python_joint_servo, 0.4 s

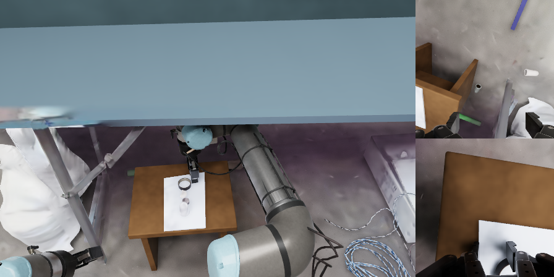R joints 90 -64 60 -79 -89 -84, 645 -101 310, -13 1 -99, -99 10 13, 40. L joints 76 -125 118 -115 -94 -21, 384 258 404, 50 -20 -84, -3 97 -25, 88. Camera -109 38 1233, 69 -18 -70, -28 -96 -3
right.servo_j([1.576, -1.112, 1.045, -1.377, -1.559, -1.463])
right.gripper.move(0.040)
left.servo_j([1.320, -2.190, 2.065, -2.004, -1.644, -0.369])
left.gripper.move(0.088)

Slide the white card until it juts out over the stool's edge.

right.servo_j([1.591, -1.162, 1.114, -1.398, -1.555, -1.448])
right.gripper.move(0.039)
left.servo_j([1.348, -2.185, 2.150, -2.162, -1.790, -0.455])
